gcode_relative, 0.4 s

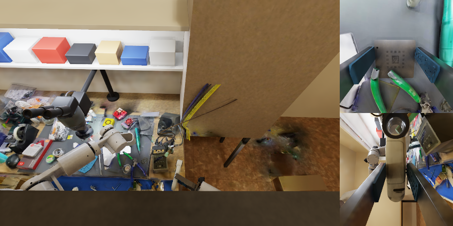R 256 -33 178, 51 86 0, 1 -1 -100, 31. L 481 267 15, 25 3 -97, 14 -99 0, 64. Base. Camera 60 1 882, 61 0 -79, 0 -100 0

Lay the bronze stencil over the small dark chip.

T1 G91 G1 X0.0 Y0.0 Z0.0 A0.0 B0.0 C0.0 S0.0
T2 G91 G1 X-0.1 Y1.0 Z6.7 A1.3 B-6.9 C0.2 S54.0
M100 (base) 0.1 0.0 0.0
